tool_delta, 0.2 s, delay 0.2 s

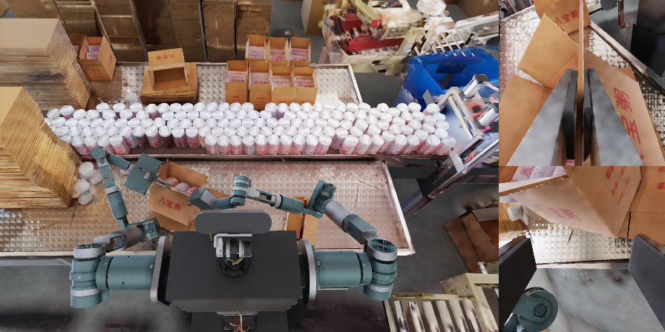R -188 1060 479, -61 75 26, 69 66 -29, 60. L -317 1057 574, 85 48 -23, -38 25 -89, 3. Camera 1314, 2 84 54, 100 -2 0

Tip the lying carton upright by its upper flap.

R500500500500500500499 L502525499498500495497
